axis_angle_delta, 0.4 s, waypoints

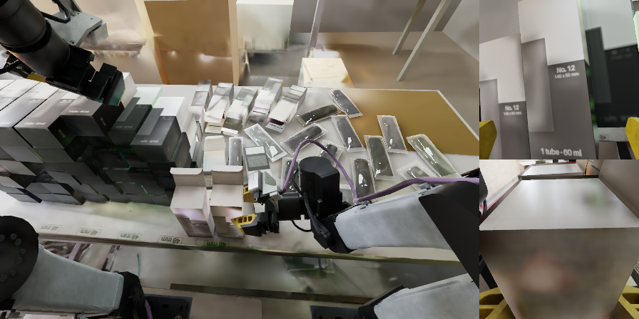R 199 33 105, 0 98 -19, 100 0 -2, 48. L 308 306 336, 45 22 -86, -11 -95 -30, 94. Camera -17 -1 550, 62 7 -78, 6 -100 -4

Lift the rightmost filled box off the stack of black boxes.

right position: 0.0 0.0 0.0; rotation: -0.39 0.84 0.37 0.9; gripper: 4.2
left position: 0.0 0.8 1.0; rotation: 0.38 -0.66 0.65 4.5
